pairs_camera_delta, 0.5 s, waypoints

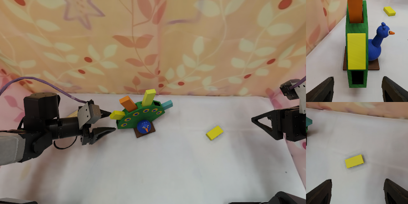R 301 45 421, -37 -1 93, 93 -10 36, 58. L -143 65 514, 84 -6 53, 36 80 -48, 53. Camera 574, 0 -52 -86

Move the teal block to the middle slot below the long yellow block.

R: position x=-19 y=-29 z=-8 rotation rx=+3.1 ry=-6.3 rz=+12.5 grip=+1 | L: position x=+28 y=-13 z=+17 rotation rx=+2.3 ry=-0.4 rz=-1.4 grip=+1
